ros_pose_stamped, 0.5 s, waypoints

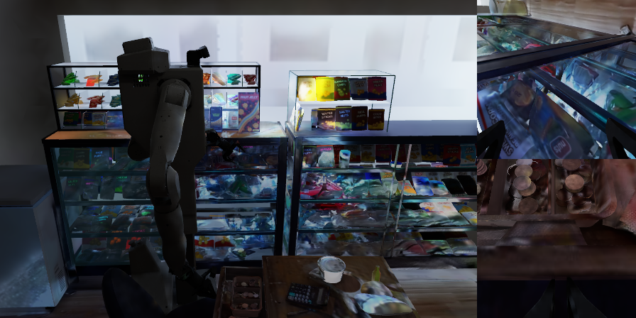R 133 -535 -459, 69 -14 -71, -21 -98 0, 10. L 352 248 -100, 75 1 -66, -66 1 -75, 89. Camera 62 -1807 640, 13 93 -34, 99 -14 0
right_pose: {position: {x: 0.1325, y: -0.5352, z: -0.4592}, orientation: {x: 0.919, y: -0.096, z: 0.380, w: 0.038}}
right_gripper: {position: 0.0102}
left_pose: {position: {x: 0.3523, y: 0.2483, z: -0.0997}, orientation: {x: -0.642, y: 0.646, z: -0.290, w: 0.296}}
left_gripper: {position: 0.0891}

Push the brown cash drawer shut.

right_pose: {position: {x: 0.1463, y: -0.5379, z: -0.4605}, orientation: {x: 0.920, y: -0.096, z: 0.379, w: 0.037}}
right_gripper: {position: 0.0099}
left_pose: {position: {x: 0.3514, y: 0.2505, z: -0.0999}, orientation: {x: -0.642, y: 0.646, z: -0.290, w: 0.296}}
